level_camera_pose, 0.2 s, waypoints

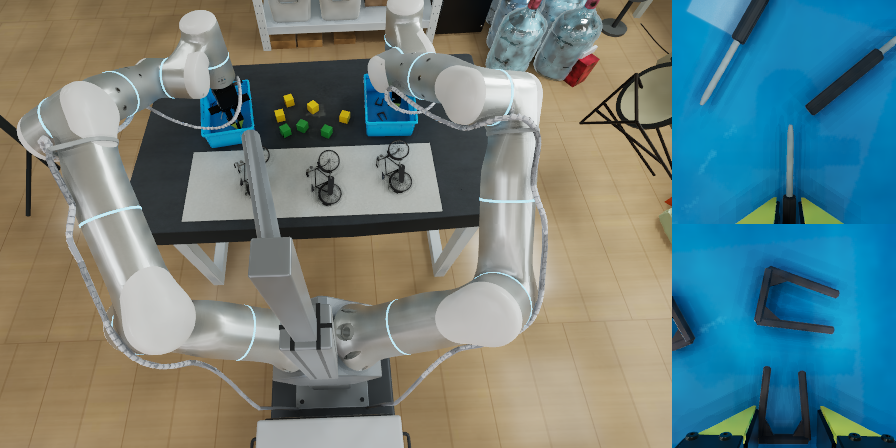R 195 985 989, 0 100 0, 12 0 99, 26. L -366 985 896, 0 100 1, 88 -1 48, 6. Camera 1000, -2 89 45, 100 2 0
R549746497500600500512500599026 L409746474500600501588499548006

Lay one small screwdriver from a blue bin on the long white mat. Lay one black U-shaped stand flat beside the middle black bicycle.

R549746497500600500512500599000 L409746474500600501588499548000
